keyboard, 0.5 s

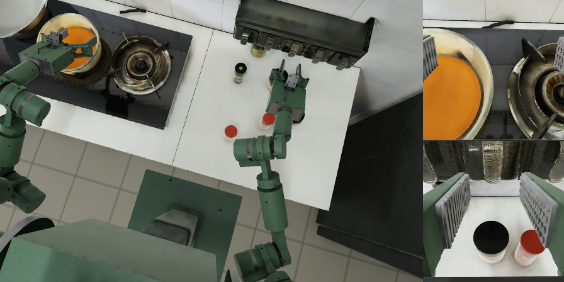R 242 881 370, 24 55 80, 96 -1 -29, 41. L -402 877 471, 22 65 73, 96 -3 -26, 85. Base. Camera 1135, 0 99 16, 100 0 0

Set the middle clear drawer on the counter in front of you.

R> d15 f5 w51 k1 x9
